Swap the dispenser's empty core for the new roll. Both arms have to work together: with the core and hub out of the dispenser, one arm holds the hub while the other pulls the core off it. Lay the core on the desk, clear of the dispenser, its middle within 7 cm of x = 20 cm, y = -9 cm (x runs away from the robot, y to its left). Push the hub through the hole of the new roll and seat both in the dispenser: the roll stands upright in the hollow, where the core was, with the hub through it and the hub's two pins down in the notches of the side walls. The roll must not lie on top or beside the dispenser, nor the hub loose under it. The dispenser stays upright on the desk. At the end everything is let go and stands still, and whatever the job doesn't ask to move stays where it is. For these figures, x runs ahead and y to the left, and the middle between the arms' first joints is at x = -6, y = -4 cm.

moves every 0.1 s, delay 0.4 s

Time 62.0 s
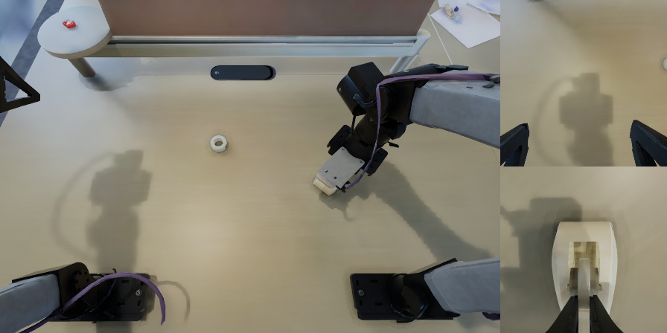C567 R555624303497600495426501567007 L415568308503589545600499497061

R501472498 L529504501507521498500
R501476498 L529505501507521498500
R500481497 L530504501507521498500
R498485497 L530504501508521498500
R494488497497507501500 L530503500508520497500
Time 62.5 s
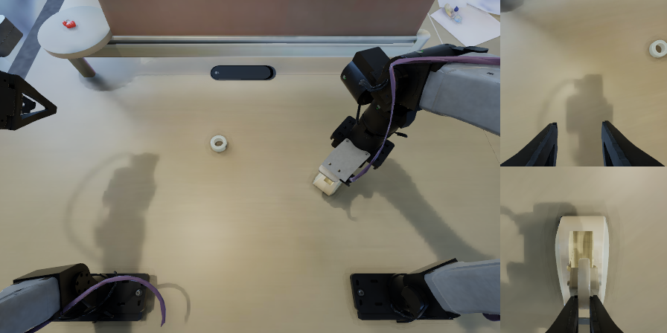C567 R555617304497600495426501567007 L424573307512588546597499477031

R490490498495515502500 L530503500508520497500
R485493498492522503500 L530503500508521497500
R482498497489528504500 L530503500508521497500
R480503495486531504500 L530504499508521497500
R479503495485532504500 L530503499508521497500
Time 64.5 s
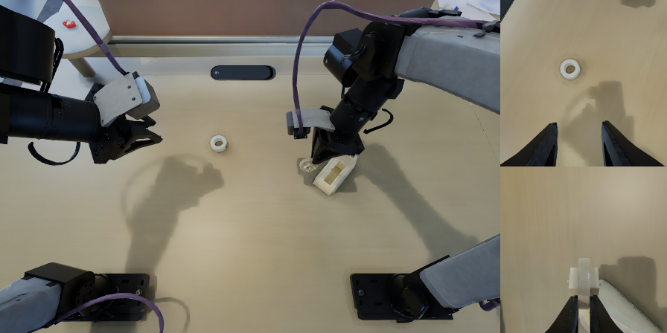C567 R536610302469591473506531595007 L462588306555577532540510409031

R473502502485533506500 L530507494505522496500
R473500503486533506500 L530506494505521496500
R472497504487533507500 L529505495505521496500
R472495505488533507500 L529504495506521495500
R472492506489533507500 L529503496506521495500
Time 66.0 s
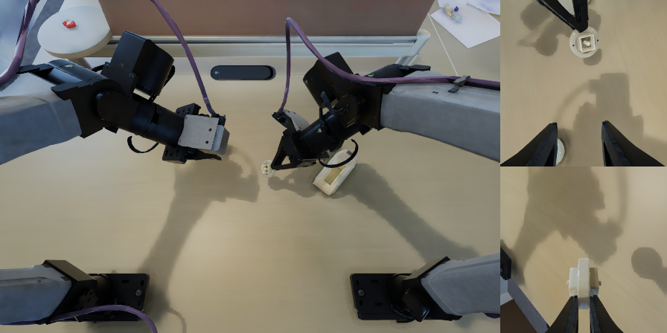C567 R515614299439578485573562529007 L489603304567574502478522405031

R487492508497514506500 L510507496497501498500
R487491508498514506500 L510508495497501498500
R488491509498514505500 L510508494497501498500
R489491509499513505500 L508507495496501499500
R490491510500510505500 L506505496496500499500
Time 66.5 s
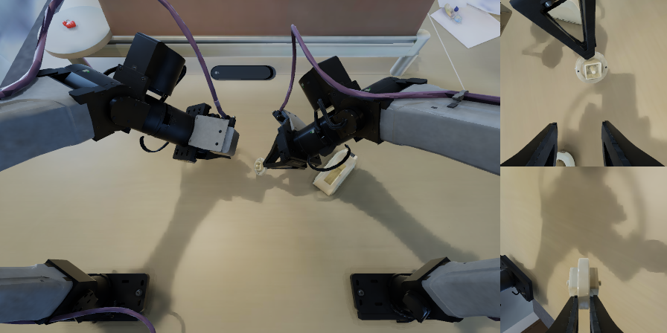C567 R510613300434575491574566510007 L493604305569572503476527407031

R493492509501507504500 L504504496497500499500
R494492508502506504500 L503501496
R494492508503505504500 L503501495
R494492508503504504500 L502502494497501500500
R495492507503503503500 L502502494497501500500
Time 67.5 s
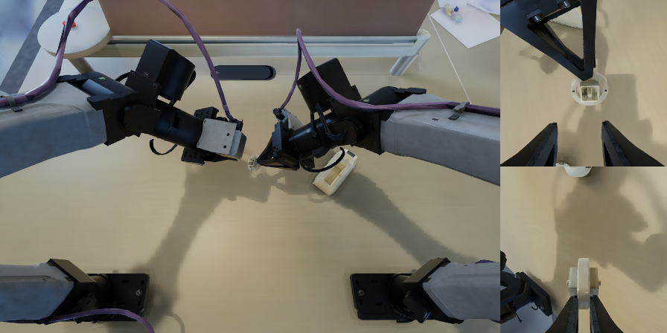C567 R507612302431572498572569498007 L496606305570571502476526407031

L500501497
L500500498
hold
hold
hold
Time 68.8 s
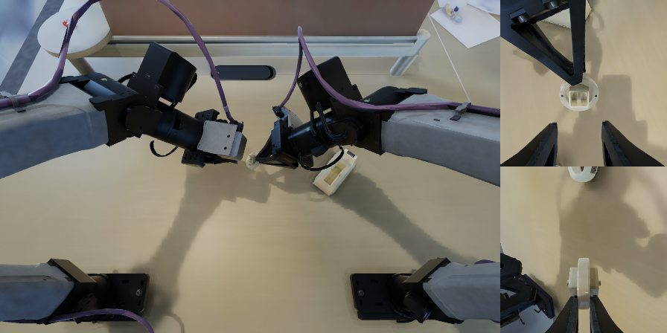C567 R507611303430572499572570498007 L497607303570572499475523406031

L508504507504499499500
L508505507504498500500
L507506506504498500500
L507506507504498500500
L505505509504498501500
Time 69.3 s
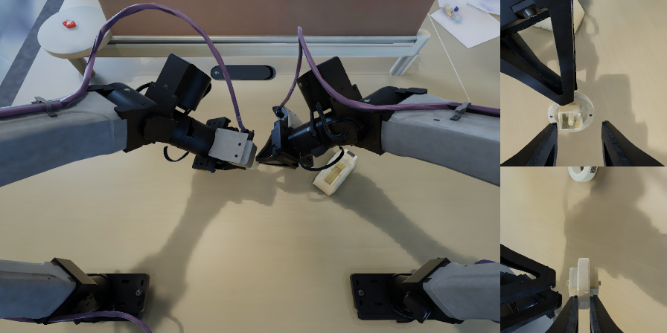C567 R507611302431572499572569498007 L501610302570571497472523407031

L504503509504498501500
L502501509504497501500
R499499501 L501500509504497501500
R499498501 L501499509504498501500
R499498501 L501499509504498501500
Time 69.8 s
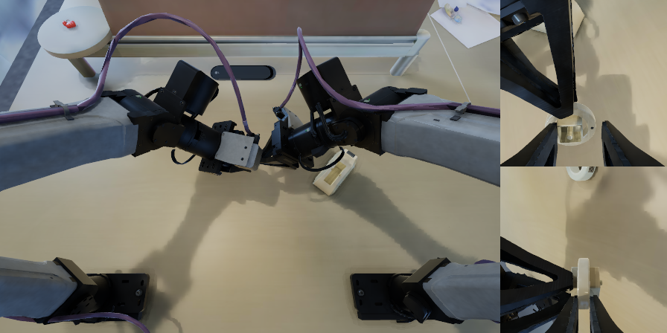C567 R507611302431572499572569498007 L503613301571571496472523407031

R499498501 L501499508504498500500
R499498501 L501499506503499500500
R499498501 L501498504
R499498501
R499498501
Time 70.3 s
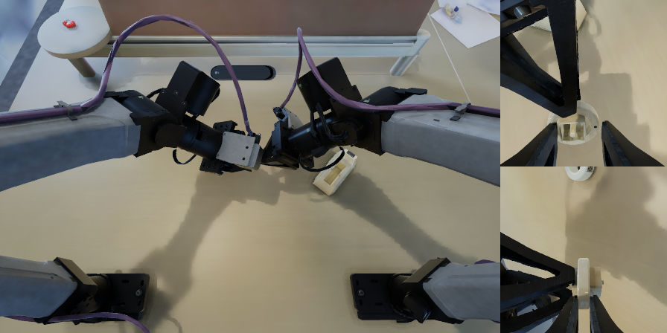C567 R507612302431573499573569498007 L504613302570571498473524407031

R499498501
R499499501
hold
hold
hold
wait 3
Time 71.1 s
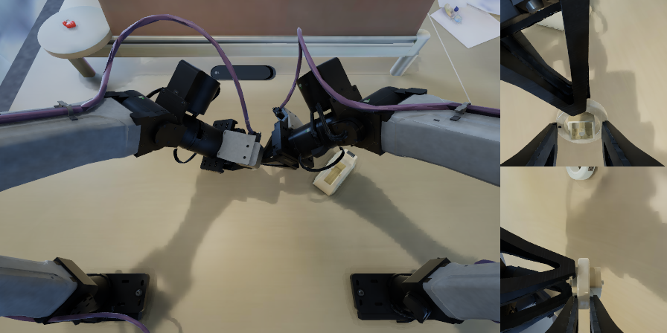C567 R507611302431572499572569498007 L504613303570571500474526407031

hold
hold
hold
L500501498
L501501497
L501500497
L501501497
L500501498
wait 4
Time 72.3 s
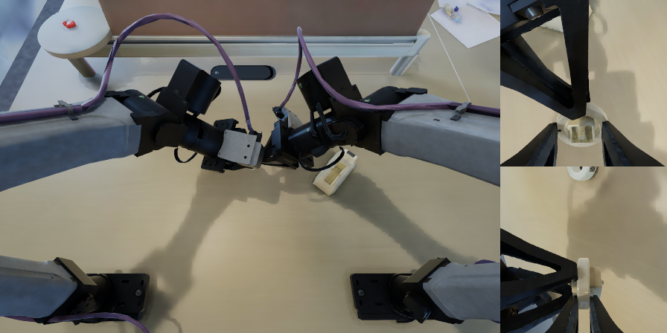C567 R507611302431572499572569499007 L504613303570571500473526407031

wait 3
L500500499500500500495
L499501499500500500495
L499501499500500500490
L499501499500500500490
L499500499500500500490
L500500499500500500491
L500499499500500500492
L500499499500500500495
L500499499500500500495
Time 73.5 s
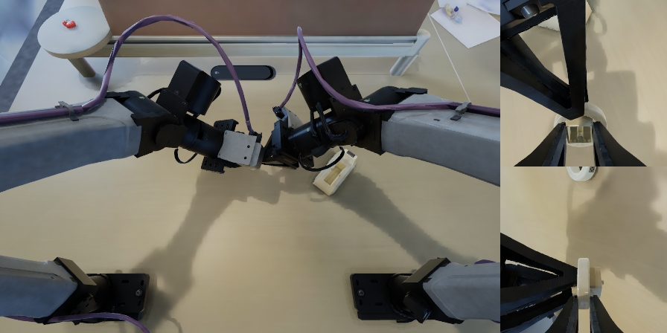C567 R507611302431572499572569499007 L504613303570571500473526407018

L500499499500500500505
hold
hold
hold
R502502500 L499498499
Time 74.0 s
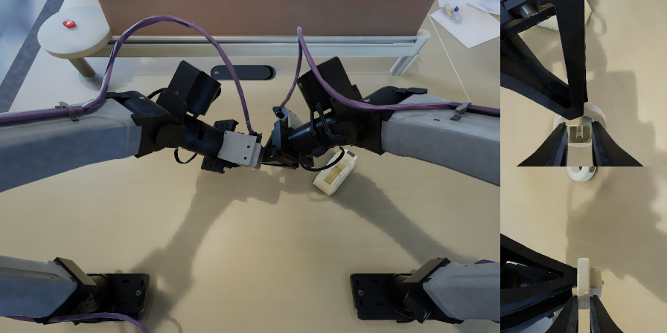C567 R507611302431572499572569499007 L504613303570571500473526407016

R505505500 L498498500
R507507500 L497497500
R508510499 L497496500
R511513498 L496496500
R513516498 L494496501
R514522499500495500500 L490498507499497506500
R514526500499490501500 L485500513498494511500
R513530501499484502500 L481503521497492517500
R511530499499480504500 L477507527496490521500
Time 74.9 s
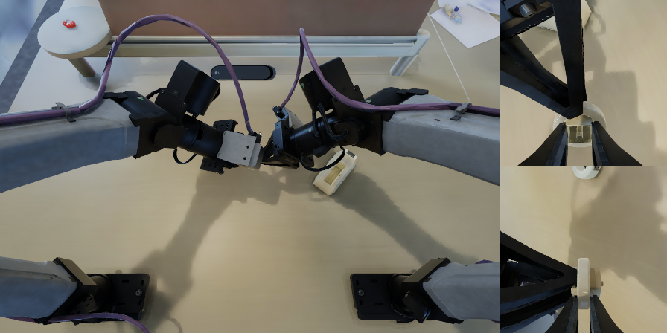C567 R507611302429570498570571500007 L504613303570571500473526407016

R507524496499476507500 L473513532495488525500
R506521492499474508500 L469519530494487527500
R506523488498480506500 L467520528493486528500
R506526485497487503500 L466518528493486528500
R506525483496493501500 L466517528494486528500
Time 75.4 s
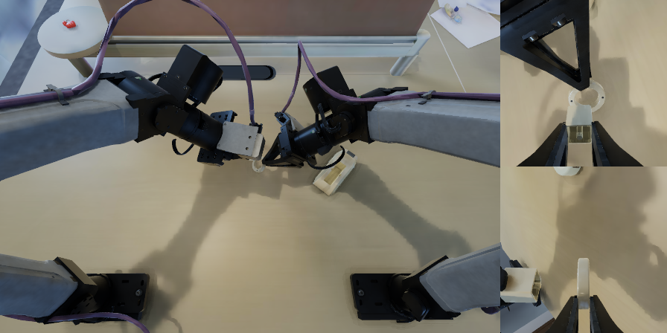C567 R511620305427567488567574509007 L501611307560580502476521405016

R505525486496496500500 L465516528494486528500
R506524487495498499500 L464516526493486528500
R506522487495499499500 L465515524493487526500
R506518488495500498500 L469513518494489522500
R506513488495500498500 L471513512495491519500
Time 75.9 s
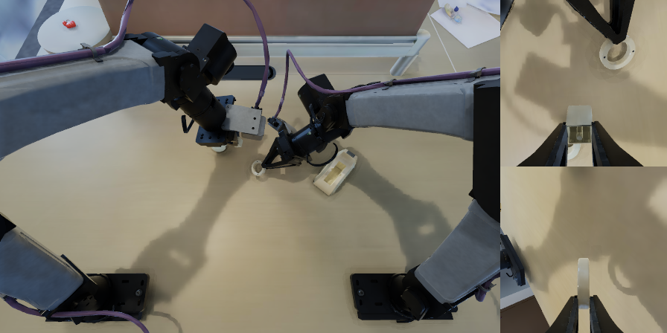C567 R511629306426562475558578523007 L493616319532595504486509401016

R506510488495500498500 L474513509495492517500
R506509488494500498500 L478513510496493514500
R507509487494500498500 L481512509497495512500
R507510486494500498500 L484512507497496509500
R506508488494500498500 L486512505498497506500
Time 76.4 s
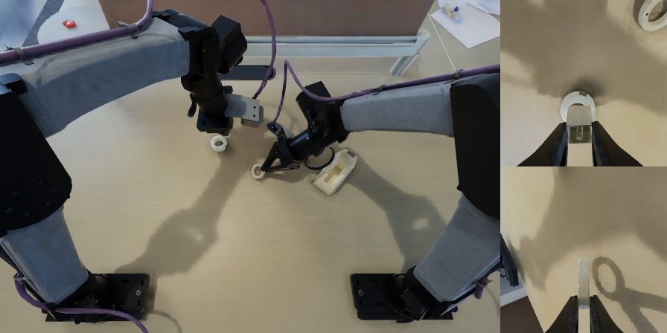C567 R511632306426562475557578524007 L487619325511599503495503400016

R504505492496500498500 L488513506498497505500
R503504496 L489515506499498504500
R503503497 L489516506499498504500
R503503497 L490515505499498504500
R502503497 L490513505498498504500
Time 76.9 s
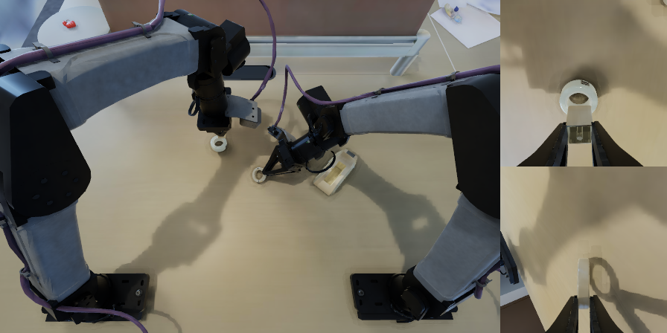C567 R511634304426561474557579522007 L485621327503600501498501400016

R502503498 L490512505498498504500
R502503499 L490512505498498504500
R502503499 L490511505498498504500
R502503499 L492509504499498503500
R502503499 L495503503
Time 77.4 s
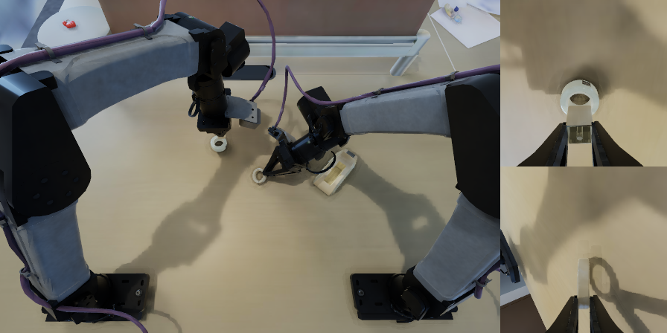C567 R512634303426561473557579521007 L485622327503600501498501400016

R502503499 L499498502
R502503499 L501497501
R501503499 L501497501
R501502499 L501498501
R501502499
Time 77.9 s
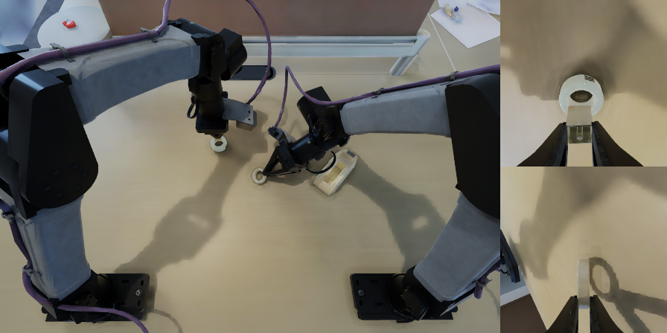C567 R512634303426561473557579521007 L482626328499600499500499400016

R501502499
R501502499
R501502499
R501502499
R501502500
R501502500
R501502500500500499515 L500501499
R501502500500500499515 L499503498
R500498501500500501511 L499504498
R495488506502500506500 L498506498
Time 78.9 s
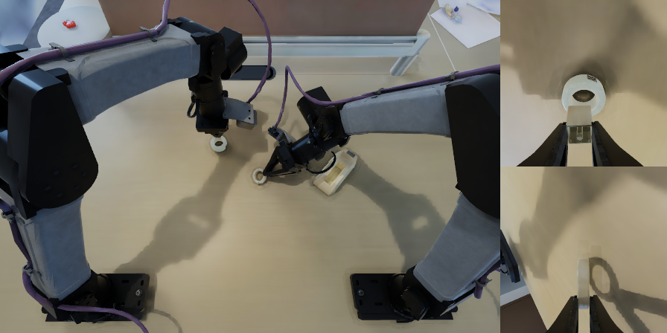C567 R512634303426561473557579521007 L482626328500600500500500400016

R497486507502500505500 L498507497
R499484508502500505500 L498509497
R503480509502500505500 L498509498
R504475511503499505500 L499508499
R504466513505499506500 L499508499
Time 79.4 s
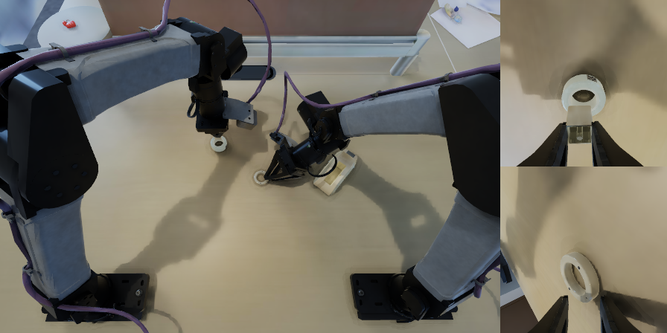C567 R514637301429565471562576519022 L482626328499600500500500400016

R502460514506499506500 L499508499
R500459512506499507500 L499508499
R498458512507499507500 L499507499
R497461511506499507500 L499507499
R497464510506499507500 L498507498
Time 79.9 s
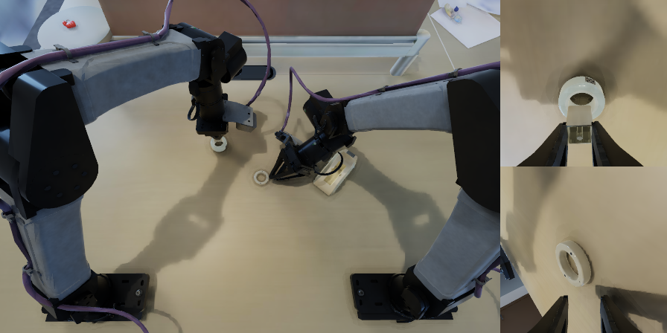C567 R518635302430565469563576516022 L482628328499600500500500400016

R496466510506499507500 L498507498
R496467510507499507500 L498507498
R496466511507499507500 L498507498
R496466512507500507500 L499506499
R496467512507500507500 L499504500
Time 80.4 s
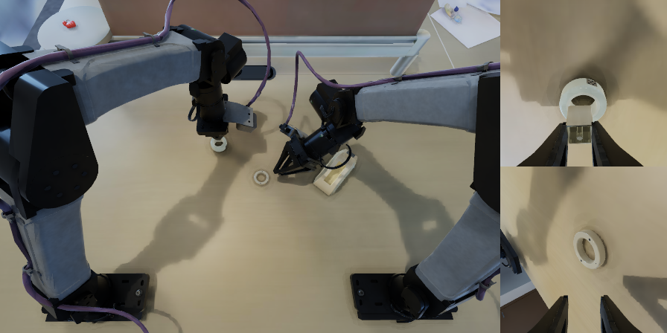C567 R519629302430565469563576516022 L482628328500600500500500400016

R495470511507500507500
R494473510507499507500
R493475511508499507500
R493476511508500507500
R493476511508500507500
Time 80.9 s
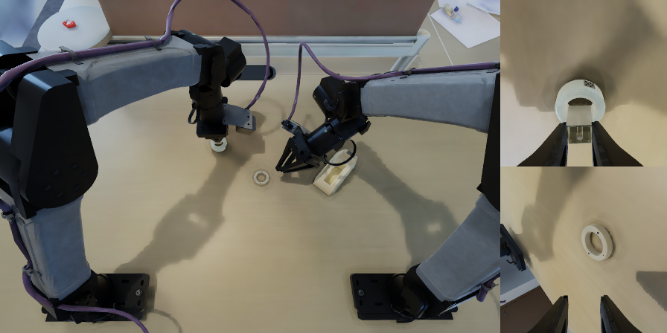C567 R520626303431565468563576515022 L482630327499600500500500400016

R493476511508500507500
R494479511507500507500
R495485508504500506500
R496493503501500504500
R498498500
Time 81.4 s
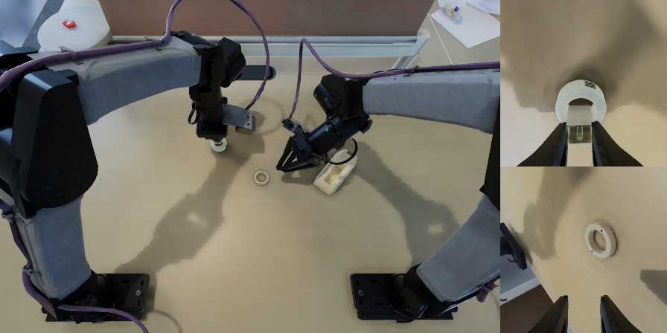C567 R520624303430565469563576517022 L481630327500600500501500400016

hold
hold
hold
hold
hold
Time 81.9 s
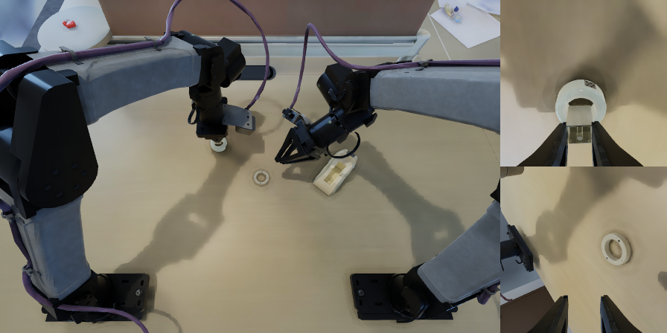C567 R519619305427563472559578521022 L481630327499600500501500400016

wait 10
L500502499
L500504499
L500505499
L501505500
L501506501
L501508501
L501510501
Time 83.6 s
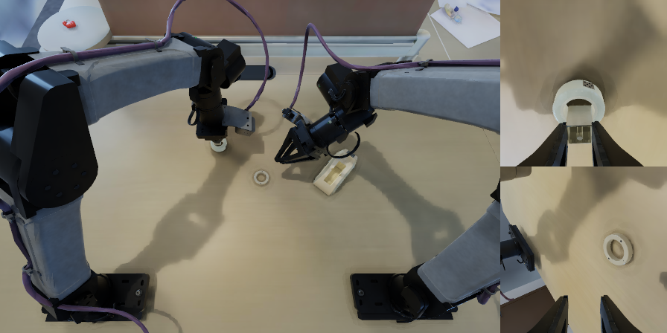C567 R519619305427562472559578521022 L481631327499600500501500400017

L500500500
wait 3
L501497502
L501493501
L501486502
L502480502
L502481503
L503485503
L501493501
L501497500
L501498501
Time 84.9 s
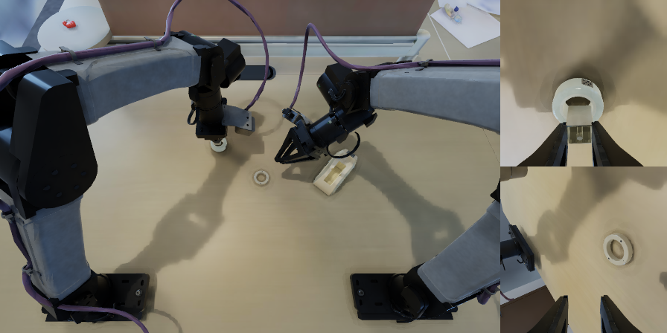C567 R519619305427562472559578521022 L481630327499600499501499400016

L501501501
L501503501
L501505501
L501507500
L501506500
L501504500
L500503500
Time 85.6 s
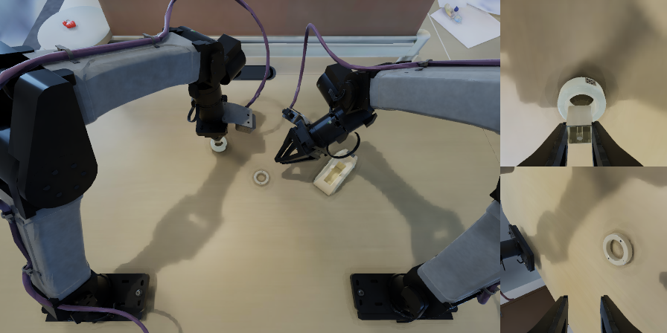C567 R519619305427562472559578520022 L481629328500600500501500400016

L500503499
L500503499
L500502499
L500502499
L500502499
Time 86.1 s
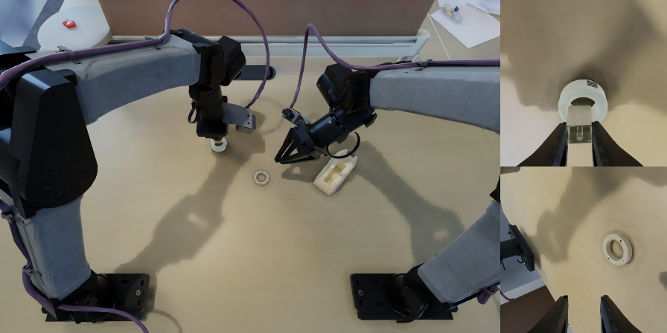C567 R519619305427562472559578520022 L482630328500600501501501400016

hold
hold
hold
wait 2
L500502500
L500504499
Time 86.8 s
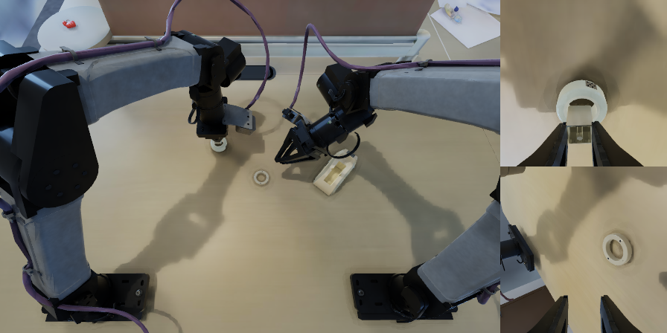C567 R519619305427562472559578521022 L481630328500600500501500400016

L500506499
L500506500
L501506501
L501506501
L501507501
L501508501
L501508501
L501508501
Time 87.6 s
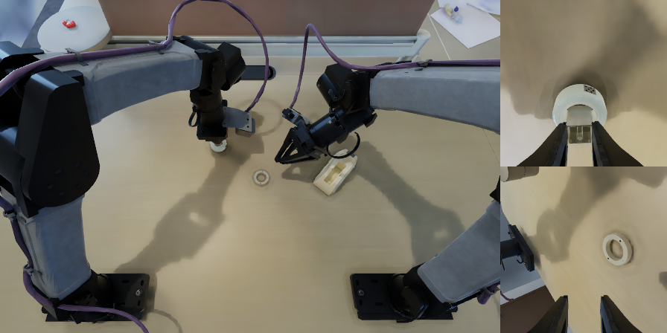C567 R519619305427562472559578521022 L481633327499600500501500400017

L501507501
L501507501
L501507501
L501507500
L500500500
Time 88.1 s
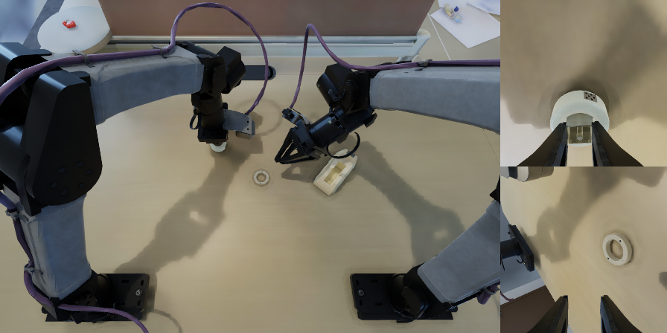C567 R519619305427562472559578521022 L481635327499600500501500400017

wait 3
R498493499500504499509 L501492501
R497486498501508498509 L501483501
R497479497501512496505 L506476496501500495500
R497472496502514496500 L510469492501500490500
R495470497502514496500 L517465484501500482500
R496473497501515495500 L522461479503500476500
R497476497500515495500 L528459478504500472500
R497477496500516495500 L532461480505499469500
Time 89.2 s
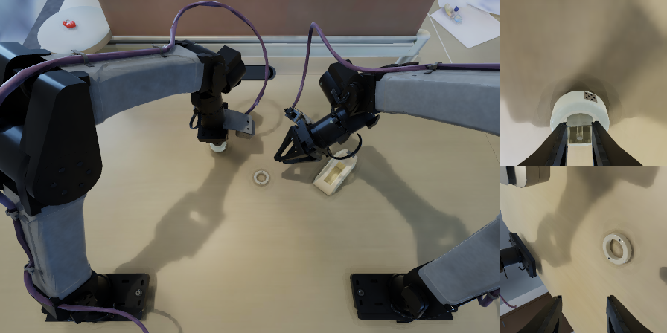C567 R519617305427564477562577516030 L481634327500600498501498400017

R496479497500516495500 L535462482504499468500
R496481497501516495500 L536463481504498467500
R495489499501512496500 L536463483504499468500
R495496500501509498500 L534464486504499471500
R495500501501506499500 L532464490505499474500
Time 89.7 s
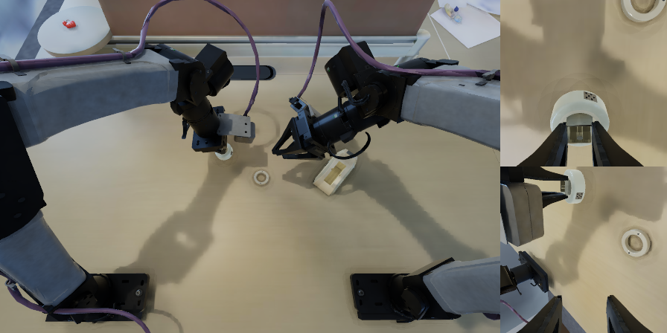C567 R517607304428569490568573507030 L486626316524597497500497400017

R497500500501504500500 L526469495505499480500
R496499500502503500500 L522471496504500482500
R495500500 L520473497504500484500
R495502499 L518474496504500485500
R495502499 L516474495504500486500
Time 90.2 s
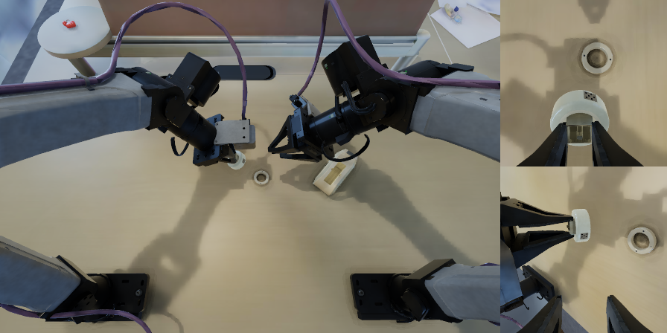C567 R515604304430572497572570499030 L494621308551586497501496400017

R496503499 L516473496504500486500
R496503500 L516473496504500487500
R496503500 L516474496504500487500
R497503500 L514475497504500489500
R498504499 L512477499504500490500
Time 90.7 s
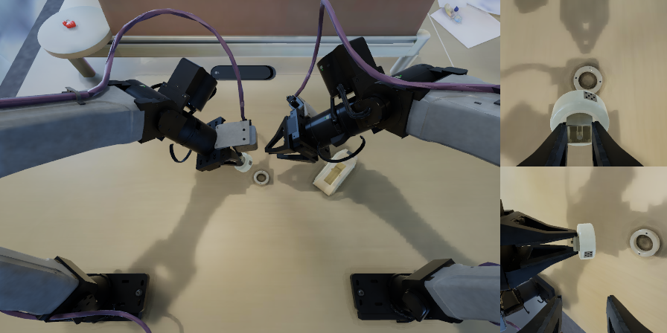C567 R513605304431572498572569498030 L497618305561580498502496400017

R499504499 L510478501504501492500
R499504499 L509479501504501493500
R499503499 L508480501504501494500
R499503499 L507480501504501494500
R499502499 L507483501504500495500
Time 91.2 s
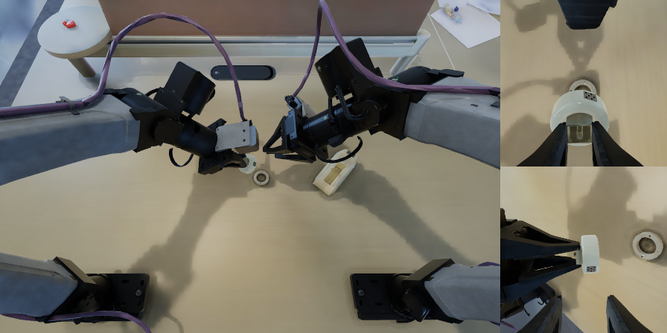C567 R512605304430572499572570499030 L500616304566575498502496400017

L505488500503500496500
L503496500
hold
L499503500
L499503500
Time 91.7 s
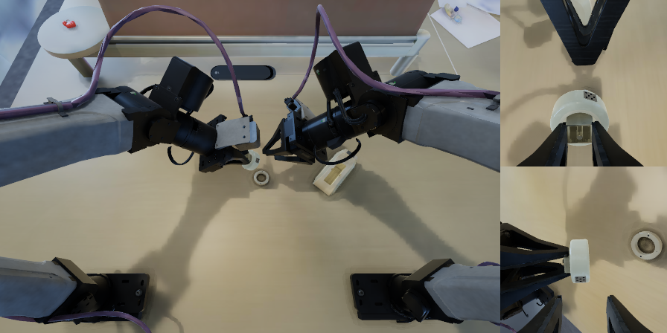C567 R512606303431572499572569498030 L501612304570572500501499400017

L499502500
L499502500
L499502500
L499502500
L499502500
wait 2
R495501500
R490503501
R489504502
R490506504
R492509505
R492511505
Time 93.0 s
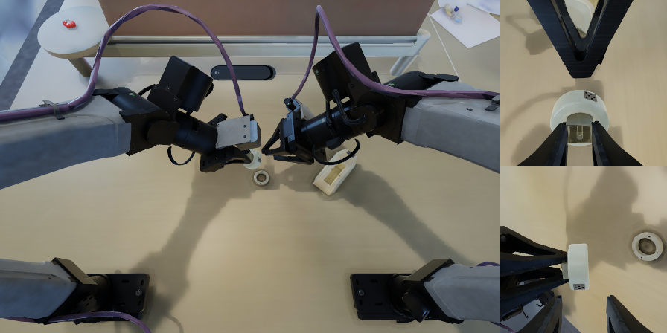C567 R511606303431572499572569499030 L502611304571571501501500400017

R492513505
R493514504
R493514504
R496512503
R497509503
